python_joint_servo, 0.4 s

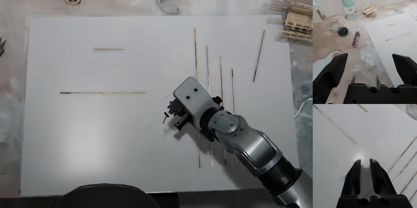R joints -31 -66 27 -26 60 48 9, 264 -127 62, 44 46 -77, 71 -70 -2, 15. L joints 14 38 75 -51 -14 77 -84, 156 281 181, 77 -30 -57, -34 -94 3, 82. Camera 143 13 848, 14 -12 -98, 2 -99 12
right.servo_j([-0.540, -1.150, 0.466, -0.452, 1.043, 0.846, 0.149])
right.gripper.move(0.015)
left.servo_j([0.244, 0.659, 1.316, -0.891, -0.249, 1.345, -1.474])
left.gripper.move(0.082)

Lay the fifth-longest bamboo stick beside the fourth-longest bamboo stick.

right.servo_j([-1.071, -0.813, 0.929, -0.113, 0.602, 0.746, 0.660])
right.gripper.move(0.020)
